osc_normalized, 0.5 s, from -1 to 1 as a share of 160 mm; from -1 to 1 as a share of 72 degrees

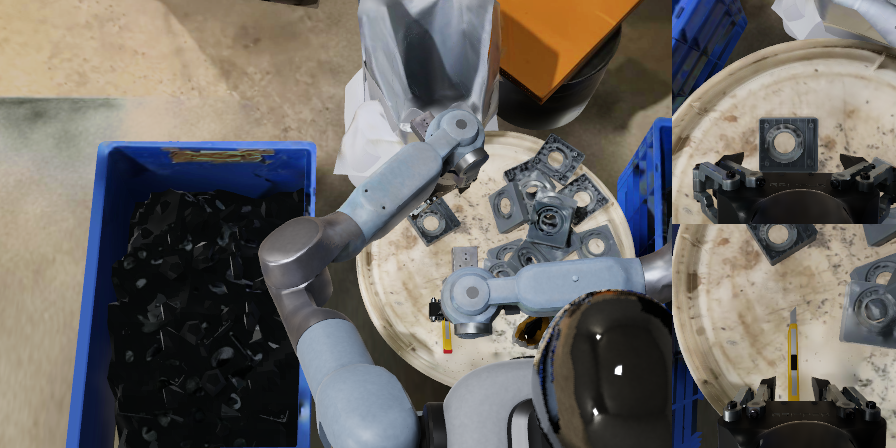R 311 45 70, 17 0 -99, 0 -100 0, 39. L 529 59 68, 1 0 -100, 52 -85 1, 103. Camera -153 253 1718, 36 0 -93, 0 -100 0

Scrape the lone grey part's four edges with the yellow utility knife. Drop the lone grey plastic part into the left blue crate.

[0.220, 0.003, -0.215, 0.006, 0.000, 0.007, 0.26, 0.010, 0.018, -0.209, 0.001, 0.001, 0.005, -1.00]
